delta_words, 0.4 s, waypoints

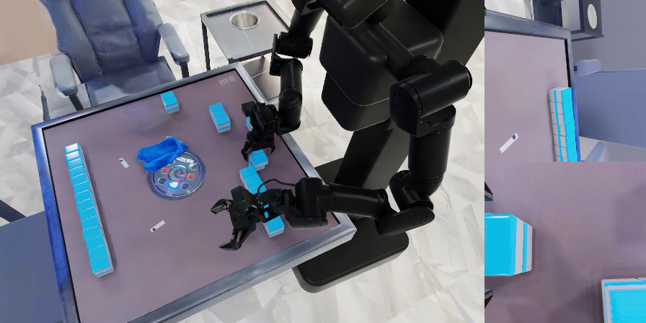R 53 1073 771, -6 100 -3, 93 7 37, 80. L -87 951 421, -87 44 -23, -25 0 97, 107. Camera 1116, 0 82 57, 100 0 0

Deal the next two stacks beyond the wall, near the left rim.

R left 9 up 50 away 17 tipnear 3 tipleft 7 open 1 L right 48 down 16 away 107 tipaway 6 ccw 1 tipright 13 close 1
